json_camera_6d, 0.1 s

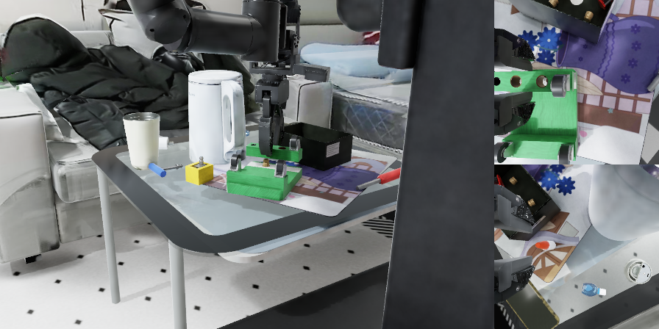R 89 -164 1282, 0 94 33, -4 -33 94, 37. L 57 -36 1076, 0 94 33, -38 30 -88, 30. Camera 387, 0 -94 -33
{"right": {"position": [0.089, -0.164, 1.282], "rotation": [-0.999, 0.010, -0.038, -0.039, -0.327, 0.944], "gripper": 0.037}, "left": {"position": [0.057, -0.036, 1.076], "rotation": [0.927, 0.121, -0.356, -0.376, 0.305, -0.875], "gripper": 0.030}}

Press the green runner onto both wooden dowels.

{"right": {"position": [0.089, -0.163, 1.282], "rotation": [-0.999, 0.010, -0.039, -0.040, -0.328, 0.944], "gripper": 0.038}, "left": {"position": [0.057, -0.029, 1.078], "rotation": [0.932, 0.123, -0.341, -0.362, 0.300, -0.882], "gripper": 0.000}}
